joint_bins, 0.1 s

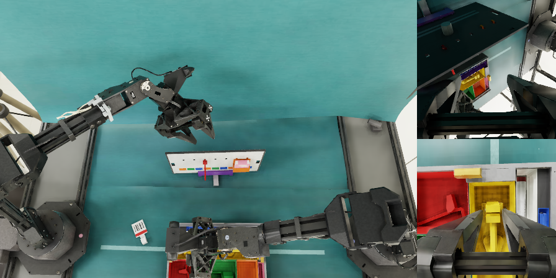R joints 4 29 6 0 27 5, -29 73 43, -1 48 -88, 100 -1 -1, 23. L joints 41 9 -3 -37 67 -32, 219 34 260, -21 -60 -77, -6 -78 62, 56. Camera -147 -4 1031, 42 3 -91, 2 -100 -2

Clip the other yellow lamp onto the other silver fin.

128 122 127 128 135 128 106 118 126 127 150 121 110 237
